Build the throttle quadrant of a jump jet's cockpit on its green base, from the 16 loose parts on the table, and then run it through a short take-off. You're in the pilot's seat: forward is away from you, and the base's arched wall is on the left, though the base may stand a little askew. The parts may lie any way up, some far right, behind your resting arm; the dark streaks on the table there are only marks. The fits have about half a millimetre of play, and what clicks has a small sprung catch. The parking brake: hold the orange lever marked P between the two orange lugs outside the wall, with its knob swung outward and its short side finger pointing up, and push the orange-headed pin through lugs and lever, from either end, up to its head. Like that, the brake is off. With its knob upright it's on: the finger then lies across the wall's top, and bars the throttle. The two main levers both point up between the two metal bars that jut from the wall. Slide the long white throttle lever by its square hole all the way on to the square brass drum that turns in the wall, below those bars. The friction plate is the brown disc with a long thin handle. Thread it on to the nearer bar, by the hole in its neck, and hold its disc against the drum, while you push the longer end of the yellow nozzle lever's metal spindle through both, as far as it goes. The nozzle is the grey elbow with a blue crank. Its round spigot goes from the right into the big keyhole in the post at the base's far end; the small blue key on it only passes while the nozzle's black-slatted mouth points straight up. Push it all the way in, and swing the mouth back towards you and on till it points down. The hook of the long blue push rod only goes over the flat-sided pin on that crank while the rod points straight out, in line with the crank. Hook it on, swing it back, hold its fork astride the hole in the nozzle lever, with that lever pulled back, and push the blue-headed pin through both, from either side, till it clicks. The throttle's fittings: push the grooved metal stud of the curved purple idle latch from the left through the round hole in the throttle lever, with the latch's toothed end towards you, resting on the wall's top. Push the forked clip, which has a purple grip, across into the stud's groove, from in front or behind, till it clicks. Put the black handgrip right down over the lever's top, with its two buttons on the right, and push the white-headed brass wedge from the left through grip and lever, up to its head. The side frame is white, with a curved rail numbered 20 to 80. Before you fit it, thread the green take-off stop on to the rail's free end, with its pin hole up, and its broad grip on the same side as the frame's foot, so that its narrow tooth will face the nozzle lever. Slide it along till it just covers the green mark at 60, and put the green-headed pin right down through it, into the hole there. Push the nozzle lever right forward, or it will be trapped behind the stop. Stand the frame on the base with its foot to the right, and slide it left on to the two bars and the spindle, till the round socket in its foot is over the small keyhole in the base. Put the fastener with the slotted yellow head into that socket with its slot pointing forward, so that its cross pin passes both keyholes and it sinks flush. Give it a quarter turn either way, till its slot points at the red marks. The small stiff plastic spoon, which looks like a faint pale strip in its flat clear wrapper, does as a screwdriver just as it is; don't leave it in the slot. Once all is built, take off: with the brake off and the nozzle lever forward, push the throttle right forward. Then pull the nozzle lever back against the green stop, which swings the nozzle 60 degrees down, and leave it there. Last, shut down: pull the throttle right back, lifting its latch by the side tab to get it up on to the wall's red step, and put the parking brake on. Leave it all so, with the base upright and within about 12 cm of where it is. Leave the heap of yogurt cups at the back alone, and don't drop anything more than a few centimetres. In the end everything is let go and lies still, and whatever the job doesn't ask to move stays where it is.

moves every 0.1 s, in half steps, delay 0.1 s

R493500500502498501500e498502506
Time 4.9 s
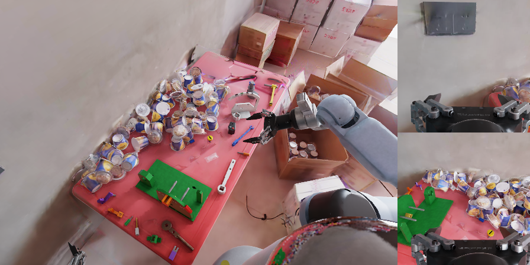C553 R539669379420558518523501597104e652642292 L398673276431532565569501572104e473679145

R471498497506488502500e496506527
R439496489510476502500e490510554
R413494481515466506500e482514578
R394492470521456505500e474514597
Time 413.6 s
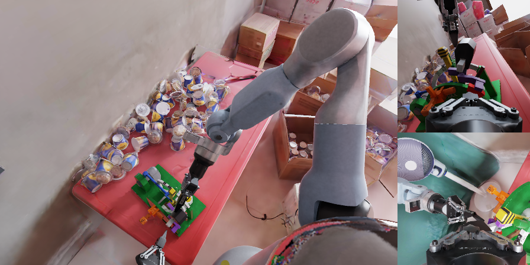C553 R481680305455557432487571569000e569561351 L473697296531526591577548459000e427618166

hold
hold
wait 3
R501504498
R502508497
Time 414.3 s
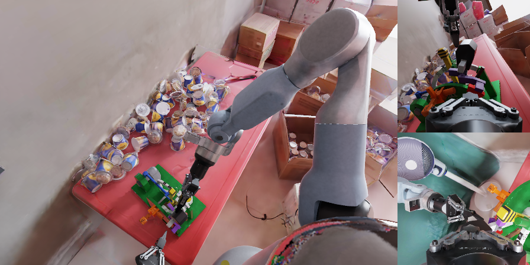C553 R481680305454557432487571569000e569561351 L473697296532526591577548459000e427618166

R504508498
R504508498
R503508495
R503508495
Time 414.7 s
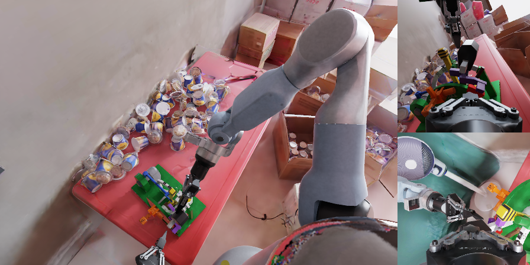C553 R481681305454557432487571569000e569562352 L473697296532526591577548459000e427618166

R505508496
R500500500500500500500
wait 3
R503492507
R505482513
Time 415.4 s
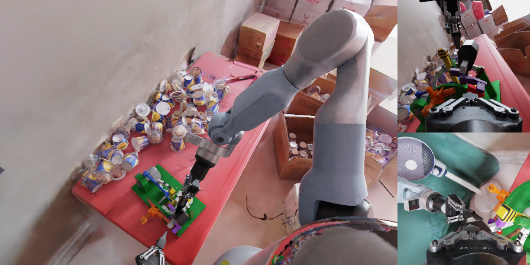C553 R482680305454557432487571569000e570561351 L473697296532526591577548459000e427618166

R502476518498500499500
R502478518499498497500
R500488514
R498496506
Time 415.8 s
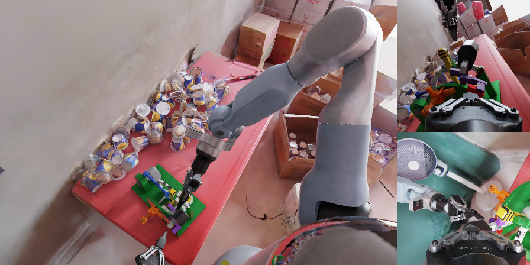C553 R482677308456557431487572568000e572560350 L473697296532526591577548459000e427618166

hold
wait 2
R511500520502502504500 L491484513
R523498538504502505500 L483466525
R537494567506504512500 L471446538501496503500
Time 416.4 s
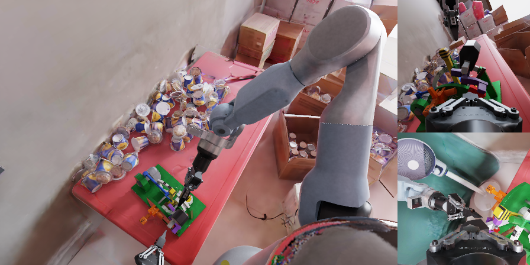C553 R485677311455558432486571569000e576560349 L472694298532526591578548459000e427616166

R547492591512504521500 L464436545499494502500
R556494609516506526500 L453424550499492502500
R560492614519508528500 L440418551498490503500
R560492617519508528500 L437436534498488503500e510482482
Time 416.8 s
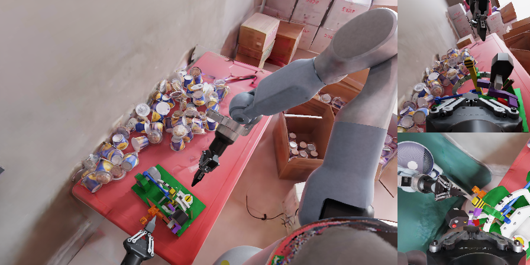C553 R496675331443556440476559577000e590562348 L462681307526529592580547463000e427611165

R559492611518508527500e573526492 L436454519497484505500e511494474
R551494599514506522500e556528497 L443500487495480504500
R542494583510506517500 L460528467496482502500
R532496563508504510500 L480566452494486498500
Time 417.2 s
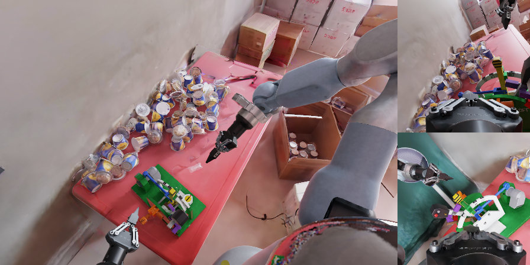C553 R507674350432552447470546583000e601566347 L451678306514532594583548472000e430610161

R522498545505502506500 L496582446496488499500
R508498523 L510580451496492499500
R503500509 L517572458497494498500
L513554482e499532502
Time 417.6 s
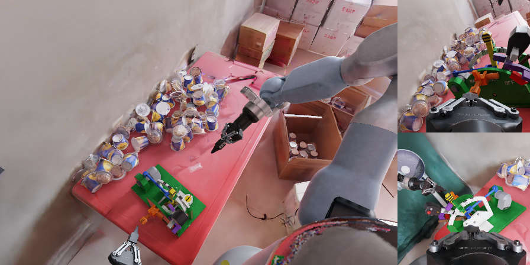C553 R509673356431551449470544585000e603567347 L452692297508533594584549476000e431615157

L512550496e494530513
L505532525
L503524541
L500516542
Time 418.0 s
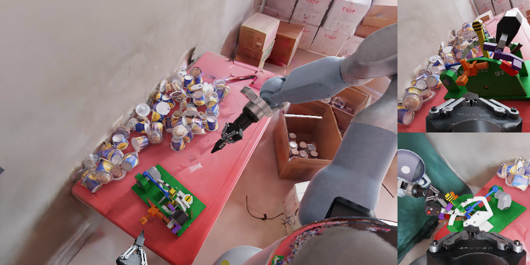C553 R509673356431551449470544585000e603567347 L454700300508534594585547476000e429619162

L500514532
L497508518
L495504507
L494504501
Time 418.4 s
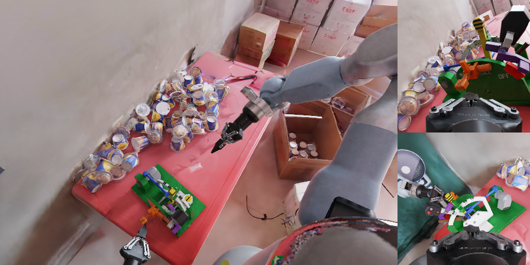C553 R509673356431551449470544585000e603567347 L454701304508534594585547476000e426621168

hold
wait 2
L497486501
L498472499
L500460500
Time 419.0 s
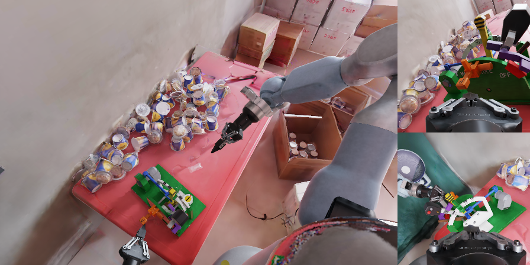C553 R509673356431551449470544585000e603567347 L454699304507534594585547476000e427620167

L502460501
L504460505
L507462507
L512464511
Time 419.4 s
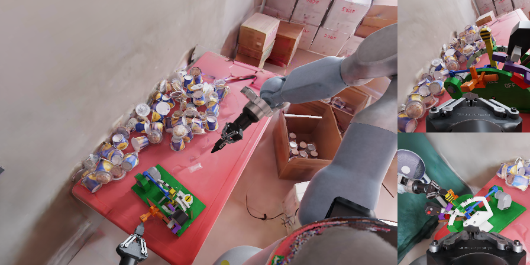C553 R509673356431551449470544585000e603567347 L454692305507534594585547476000e428617164

L514466515
L519468518
L522470520
L523476523e495506514
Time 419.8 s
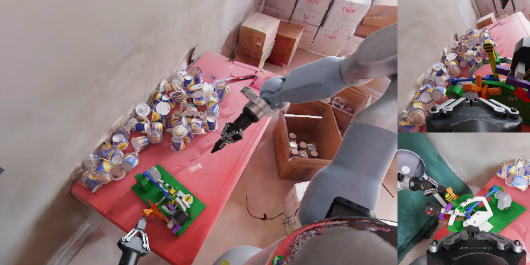C553 R509673356431551449470544585000e603567347 L457686308507534594585547476000e427615165

L525480524e492508519
L518486510
L511490495
L496492481
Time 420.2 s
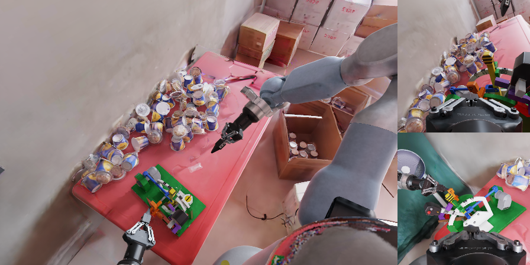C553 R509673356431551449470544585000e603567347 L460683310507534594585548476000e427616166

L492492470
L492496480
L499498494
hold
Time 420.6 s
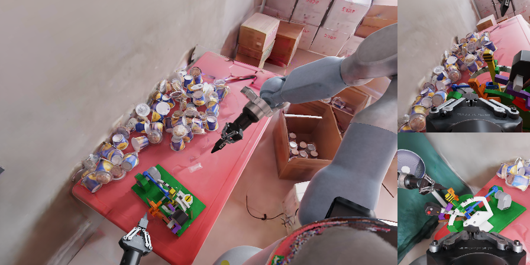C553 R509673356431551449470544585000e603567347 L458682307507534594585548476000e428614163

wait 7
Le494474515
Le489450534
Le490440542
Le492442543
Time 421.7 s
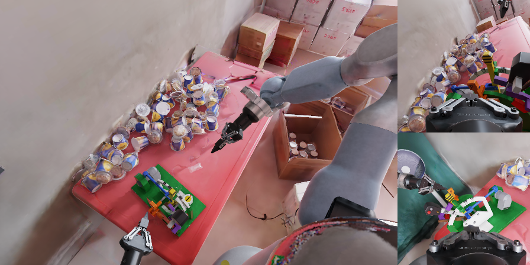C553 R509673356431551449470544585000e603567347 L459682307508533594585547476000e427607168

Le495444545
Le497444547
hold
hold
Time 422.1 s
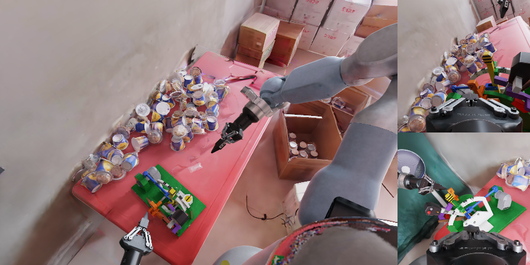C553 R509673356431551449470544585000e603567347 L459682307508534594585548476000e426598175

hold
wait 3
L510504482500504500500
L520506468500510500500
L524510455498514499500
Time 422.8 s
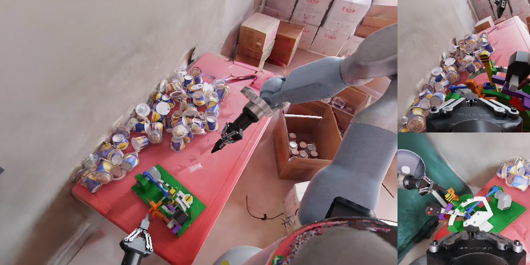C553 R509673356431551449470544585000e603567347 L461683303511534593584548473000e427597173

L523508453500514500500
L532508461500514500500
L543510469498514499500
L544506475500514500500
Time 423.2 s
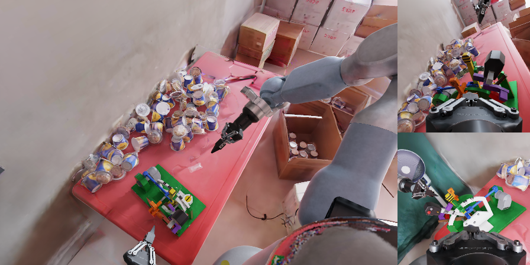C553 R509673356431551449470544585000e603567347 L468685295521534592580548464000e429598167

L543506476500514500500
L531504494500508500500
L522502510
L514502512
